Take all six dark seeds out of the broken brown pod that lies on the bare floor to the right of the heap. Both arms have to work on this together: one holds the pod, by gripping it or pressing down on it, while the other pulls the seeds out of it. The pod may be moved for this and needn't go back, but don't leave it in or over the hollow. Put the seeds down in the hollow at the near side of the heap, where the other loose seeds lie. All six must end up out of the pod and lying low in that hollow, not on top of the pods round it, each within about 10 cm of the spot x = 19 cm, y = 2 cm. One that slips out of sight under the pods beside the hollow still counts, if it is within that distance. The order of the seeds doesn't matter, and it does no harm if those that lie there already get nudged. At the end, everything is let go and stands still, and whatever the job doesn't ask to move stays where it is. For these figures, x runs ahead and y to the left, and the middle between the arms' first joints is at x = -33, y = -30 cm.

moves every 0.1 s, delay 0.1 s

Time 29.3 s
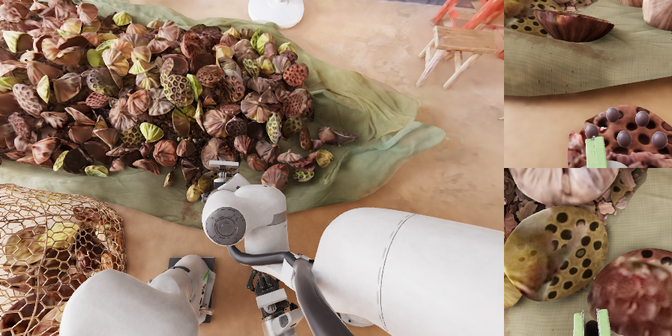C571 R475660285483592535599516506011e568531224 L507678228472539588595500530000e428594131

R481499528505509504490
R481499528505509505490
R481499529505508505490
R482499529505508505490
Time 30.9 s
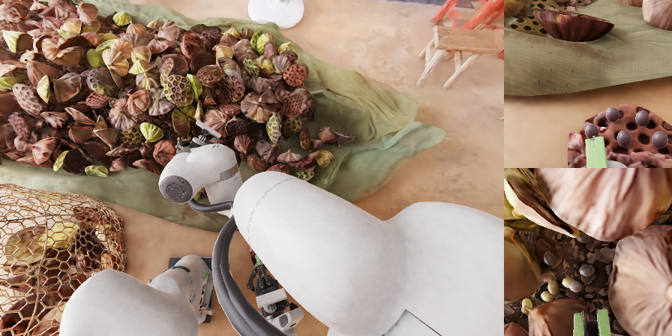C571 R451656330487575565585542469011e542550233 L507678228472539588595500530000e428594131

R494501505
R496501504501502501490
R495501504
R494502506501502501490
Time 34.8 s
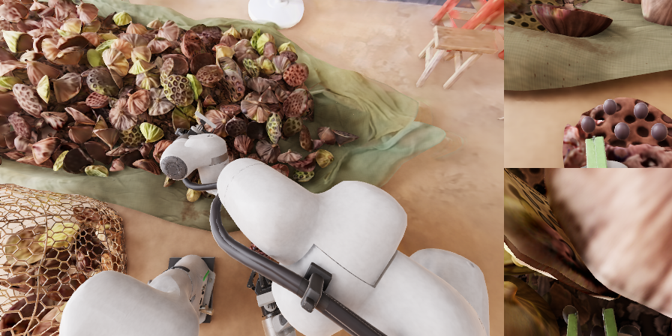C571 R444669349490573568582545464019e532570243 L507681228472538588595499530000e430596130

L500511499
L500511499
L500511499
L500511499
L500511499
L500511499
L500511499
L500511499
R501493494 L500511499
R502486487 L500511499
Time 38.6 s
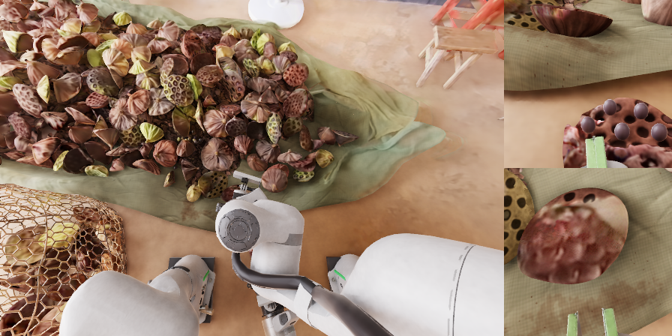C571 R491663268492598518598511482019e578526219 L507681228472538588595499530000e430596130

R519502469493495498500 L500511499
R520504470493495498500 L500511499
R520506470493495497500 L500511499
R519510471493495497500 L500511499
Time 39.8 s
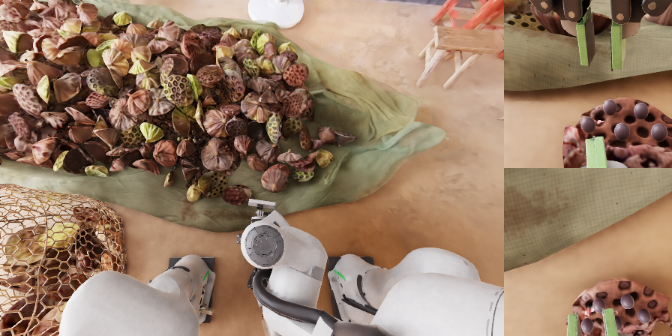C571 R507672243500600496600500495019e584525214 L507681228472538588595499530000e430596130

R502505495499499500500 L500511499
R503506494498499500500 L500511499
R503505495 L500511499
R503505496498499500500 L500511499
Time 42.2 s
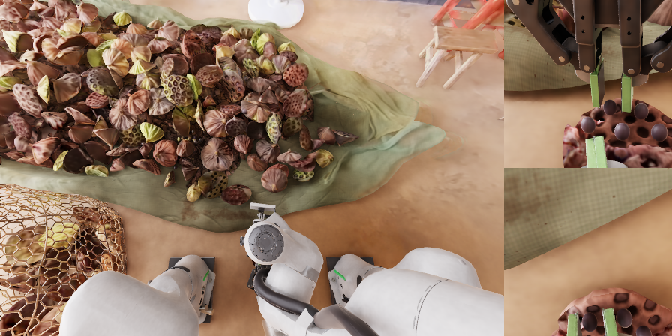C571 R509681240500600493600499497019e576526216 L507681228472538588595499530000e430596130

R498507500500500500480 L500511499
R499504500500500499480 L500511499
R500501500500500499482 L500511499
R500501500500500499490 L500511499
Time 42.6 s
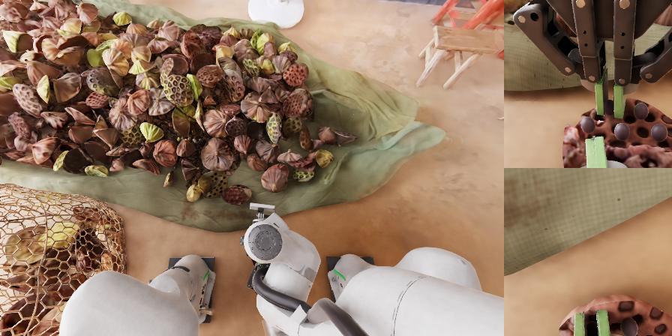C571 R509684240500600493600499497010e573527217 L507681228472538588595499530000e430596130

R500502500500500500490 L500511499
R500502500500500500490 L500511499
R500498500 L500511499
R500495500 L500511499
R500489500 L500511499
R500483500 L500511499
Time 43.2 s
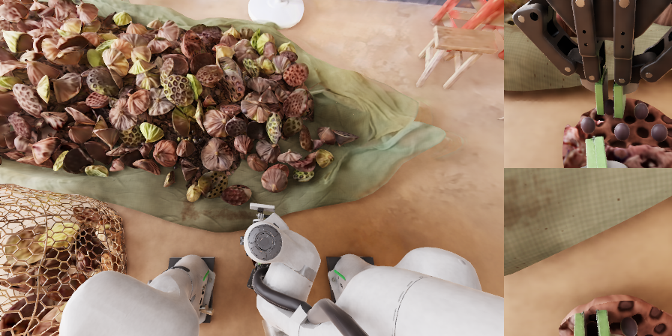C571 R509683240501600493600499497010e574527217 L507681228472538588595499530000e430596130

R499479500 L500511498
R499480499 L499513497497500499500e505500499
R500490500 L499515497496500499500
R502497500 L501511495497500499500
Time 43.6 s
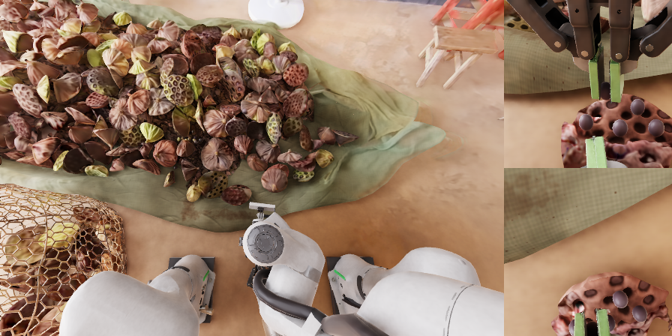C571 R508677240500600493600499497010e580525215 L507681229472537589595499530000e430596130

L502511493497500499500
L502511493
L502511493
L502511493497500500500
L502511493497500500500
L502511493
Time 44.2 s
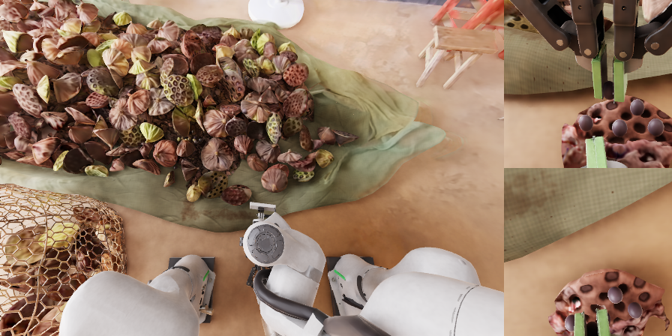C571 R509677240501600493600499497010e581525215 L507681229472537588595500530000e430596130

L502511493
L502511493
L502511493
L502511493
L502511493
R496493506501501501490 L502511493
R492486512503502502490 L502511493
R484476524505505503490 L502511493
R479472530506506504490 L502511493
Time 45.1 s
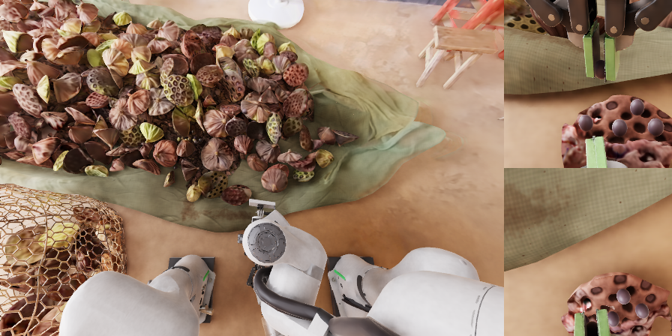C571 R506672244498600496600502494010e583525215 L507681229472537588595500530000e430596130

R478477532506505504490 L502511493
R481486528506505503490 L502511493
R481494526505505503490 L502511493
R478496529505504503490 L502511493
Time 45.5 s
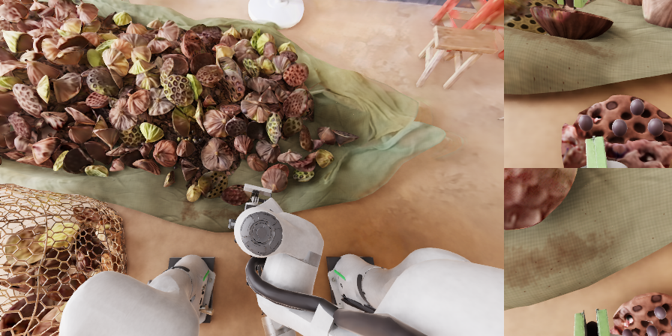C571 R498664256492599506599509486010e585525216 L507681229472537588595500530000e430596130

R479498529505504503490 L502511493
R478499529505504503490 L502511493
R479499528505504503490 L502511493
R478499530505504503490 L502511493
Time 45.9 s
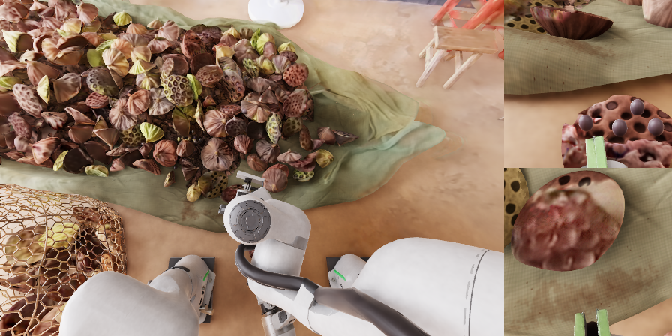C571 R489662268487598513597515481010e579526219 L507681229472537588595500530000e430596130

R479499530505505503490 L502511493
R479499529505505504490 L502511493
R478499529505504504490 L502511493
R478499529505504503490 L502511493
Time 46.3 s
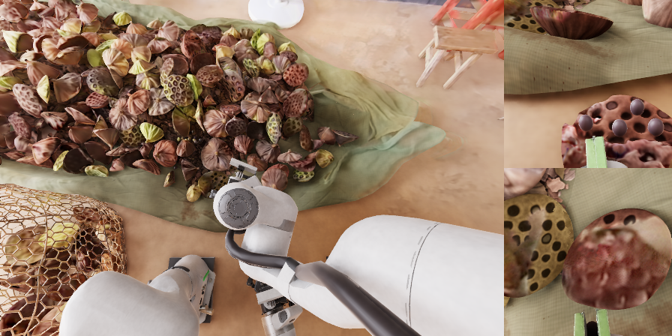C571 R481661281483596521594522476010e572529223 L507681229472537588595500530000e430596130

R478499529505504503490 L502511493
R478498529506504503490 L502511493
R479499528505504503490 L502511493
R478499529505504503490 L502511493
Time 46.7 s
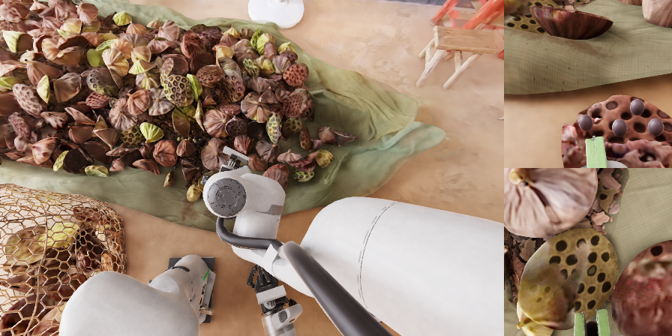C571 R473660293480593530592528472010e565532226 L507681229472537588595500530000e430596130

R477499530505504504490 L502511493
R478499529505505504490 L502511493
R478499528505505503490 L502511493
R477498529506504503490 L502511493
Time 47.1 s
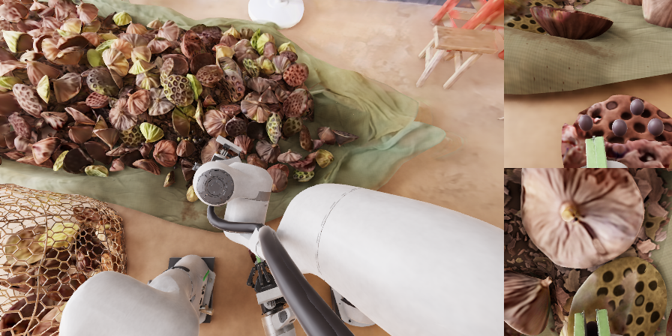C571 R464659305478590537588535468010e557537229 L507681229472537588595500530000e430596130

R477499529506504503490 L502511493
R479499529505504503490e482516509 L502511493
R478498529505504503490e482517509 L502511493
R478498530505504504490 L502511493
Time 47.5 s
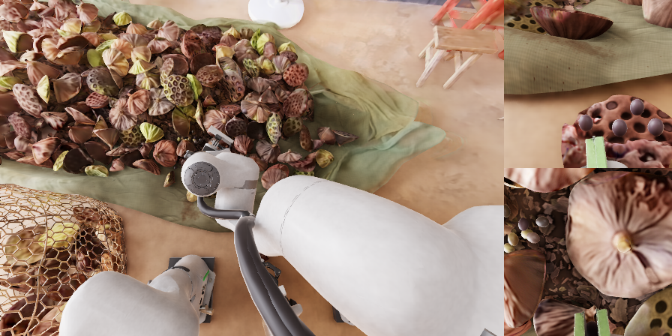C571 R456658317476586546584542466010e549543231 L507681229472537588595500530000e430596130

R478500529505504503490 L502511494
R477500529505504503490 L502511494
R478502529505505504490 L502511493
R479506529505505504490 L502511493
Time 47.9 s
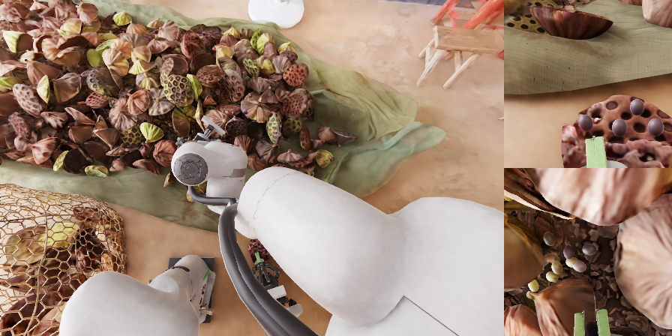C571 R448657329475581553580549464010e542551234 L507681229472537588595500530000e430596130

R482515525503502502490 L502511494
R485518520 L502511493
R490515515 L502511493
R492511511 L502511493
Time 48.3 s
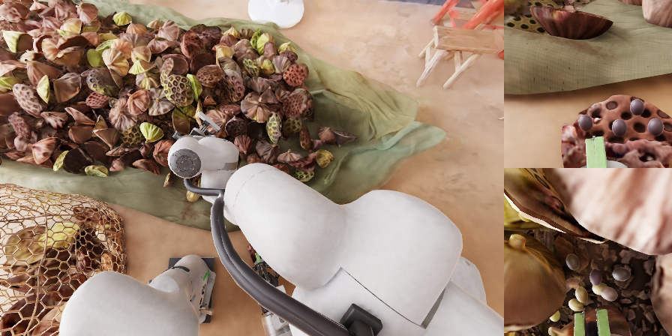C571 R442663339475578557577552463010e536560238 L507681229472537588595500530000e430596130

R493511507 L502511493
R495512506 L502511494
R495510505 L502511494
R496507504 L502511493
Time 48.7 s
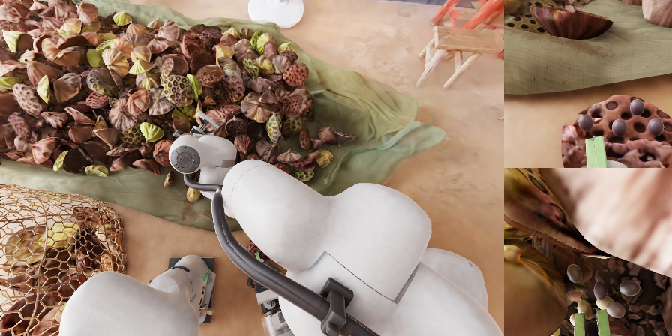C571 R440667343475578557577552463010e534565241 L507681229472538588595500530000e430596130

R496505502 L502511493
R497506502 L502511493
R496506503 L502511494
R496507504 L502511494
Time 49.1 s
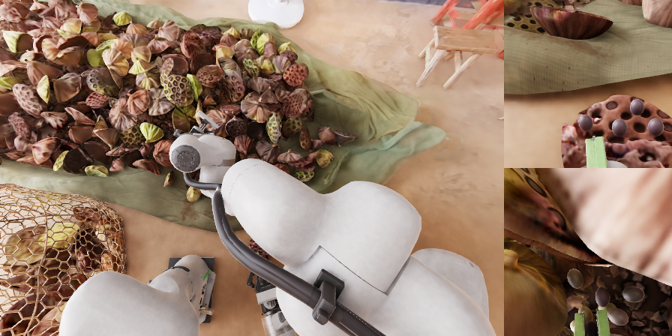C571 R440669344475578557577552463010e534567243 L507681229472538588595500530000e430596130

R496506503 L502511493
R497504501500500500514 L502511493
R498503500500500500510 L502511494
R498502499500500500510 L502511494
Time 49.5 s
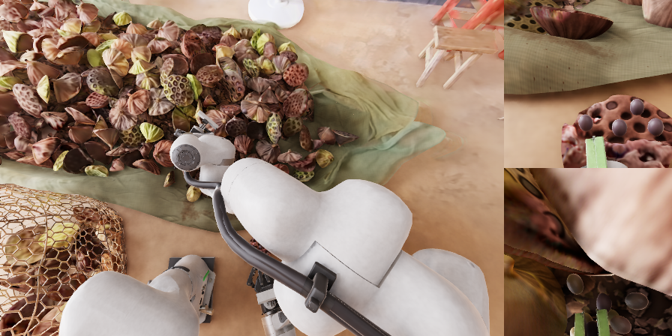C571 R439670345475578557577552463014e533569244 L507681229472538588595500530000e430596130

L502511493
R499502499 L502511493
L502511494
L502511494
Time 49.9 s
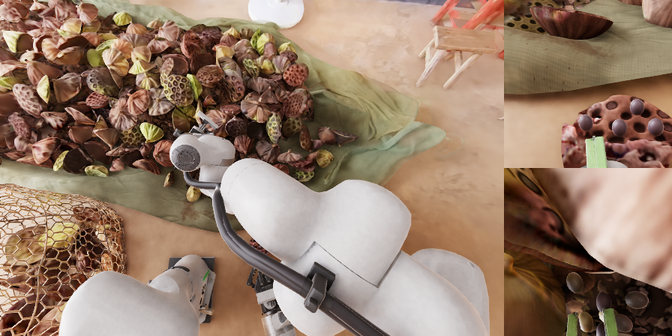C571 R439670345475578557577552463020e533569244 L507681229472538588595500530000e430596130

L502511494
L502511494
L502511493
L502511494
L502511494
L502511494
L502511494
L502511494
R502492495 L502511494
R505485489 L502511494
R512472477 L502511494
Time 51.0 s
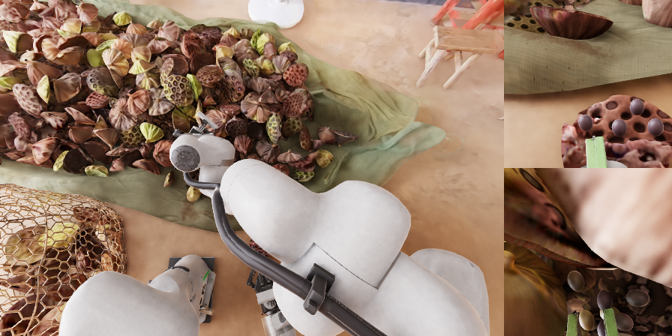C571 R439669344474578557577552464020e533567242 L507681229472538588595500530000e430596130

R518465469 L502511494
R521473467498499498500 L502511494
R522485469497497497500 L502511494
R514496484497498498500 L502511494
